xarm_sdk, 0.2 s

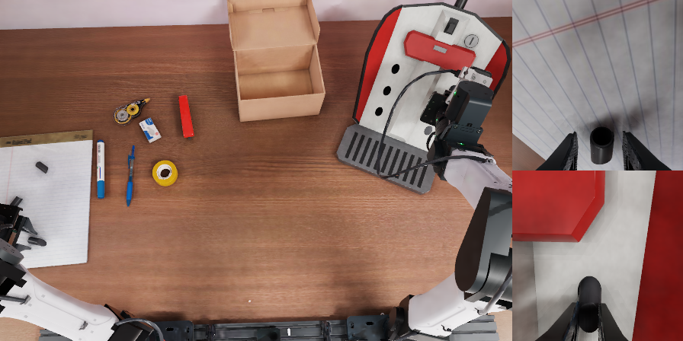R 462 -398 126, 77 -37 -52, -43 -90 0, 13. L 207 502 20, -6 -27 -96, 97 -23 0, 29. Camera 18 25 913, 35 -1 -94, -3 -100 0
right.set_servo_cartesian([462.0, -397.5, 126.2, -179.8, -58.7, -25.7])
right.set_gripper_position(117)
left.set_servo_cartesian([206.9, 501.5, 20.5, -179.9, 16.0, 76.6])
left.set_gripper_position(261)

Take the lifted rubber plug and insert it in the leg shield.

right.set_servo_cartesian([465.8, -397.9, 122.6, -179.5, -57.5, -25.3])
right.set_gripper_position(0)
left.set_servo_cartesian([206.7, 501.6, 20.2, -180.0, 16.0, 76.7])
left.set_gripper_position(252)
